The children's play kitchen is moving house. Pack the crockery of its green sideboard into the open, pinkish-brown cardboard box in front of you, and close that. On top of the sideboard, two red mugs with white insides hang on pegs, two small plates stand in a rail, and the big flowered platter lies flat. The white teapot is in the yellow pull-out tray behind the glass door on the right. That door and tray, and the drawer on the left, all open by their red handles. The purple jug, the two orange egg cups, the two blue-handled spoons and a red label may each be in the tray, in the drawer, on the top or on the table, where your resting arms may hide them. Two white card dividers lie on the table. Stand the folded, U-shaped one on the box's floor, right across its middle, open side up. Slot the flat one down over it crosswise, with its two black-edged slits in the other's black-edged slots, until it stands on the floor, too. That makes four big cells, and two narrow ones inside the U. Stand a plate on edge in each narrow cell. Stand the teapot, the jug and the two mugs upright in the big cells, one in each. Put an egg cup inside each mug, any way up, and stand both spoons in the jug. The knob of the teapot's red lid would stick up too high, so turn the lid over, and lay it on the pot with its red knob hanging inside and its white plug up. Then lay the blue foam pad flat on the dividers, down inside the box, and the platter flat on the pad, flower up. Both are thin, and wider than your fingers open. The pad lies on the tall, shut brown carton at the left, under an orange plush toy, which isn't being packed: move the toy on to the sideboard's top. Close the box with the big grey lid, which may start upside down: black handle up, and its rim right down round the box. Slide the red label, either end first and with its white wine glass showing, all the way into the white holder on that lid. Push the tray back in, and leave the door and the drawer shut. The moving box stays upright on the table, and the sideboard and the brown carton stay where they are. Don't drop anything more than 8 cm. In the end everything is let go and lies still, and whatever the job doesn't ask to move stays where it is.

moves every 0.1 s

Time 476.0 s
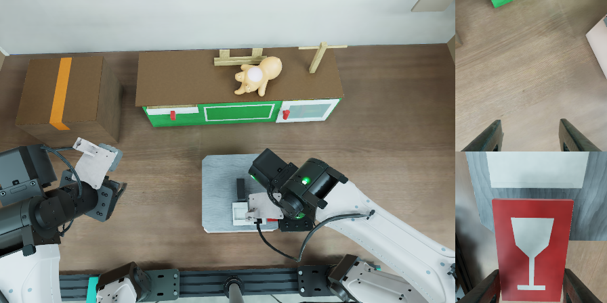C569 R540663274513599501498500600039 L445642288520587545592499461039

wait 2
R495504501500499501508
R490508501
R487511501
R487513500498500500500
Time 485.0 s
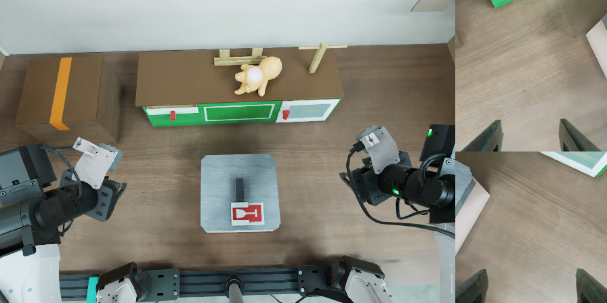C569 R571640295476586545588500547058 L445642288520587545592499461039

R501503501
R500503500
R500502500
hold
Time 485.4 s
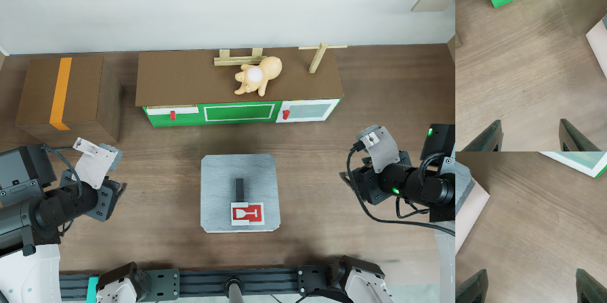C569 R571640295476586545588500547058 L445642288520587545592499461039

hold
hold
hold
hold
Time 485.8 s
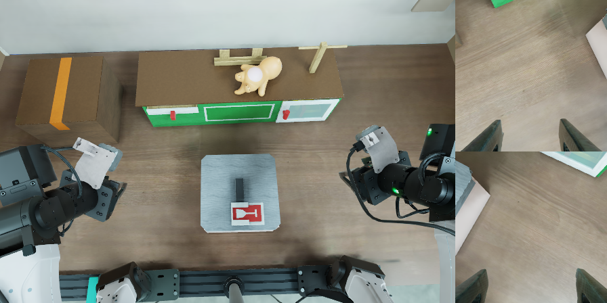C569 R571640295476586545588500547058 L445642288520587545592499461039

hold
hold
hold
hold
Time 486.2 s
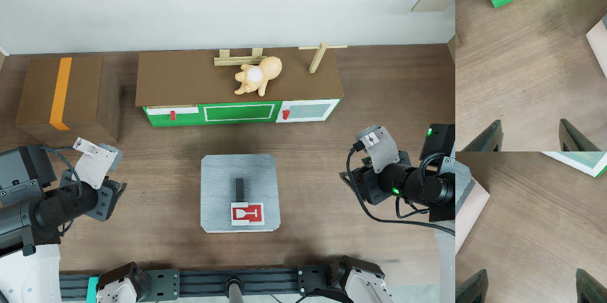C569 R571640295476586545588500547058 L445642288520587545592499461039

hold
hold
hold
hold
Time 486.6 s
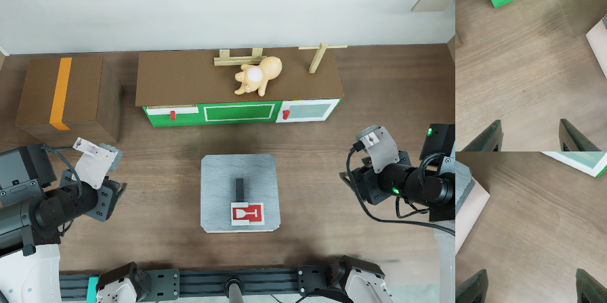C569 R571640295476586545588500547058 L445642288520587545592499461039

done
